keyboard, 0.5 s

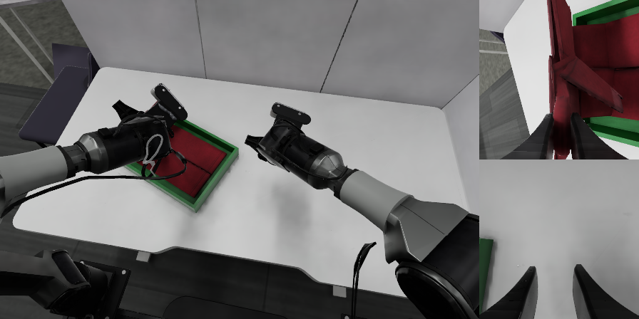R 89 558 320, 10 89 44, 92 9 -39, 25. L -227 513 366, -39 70 60, 60 68 -41, 12. Camera 708, 0 88 48, 100 0 0

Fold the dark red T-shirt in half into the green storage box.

R> d66 r4 s50 i3 q7 l5 L> d45 f64 s31 i2 e1 j2 x12
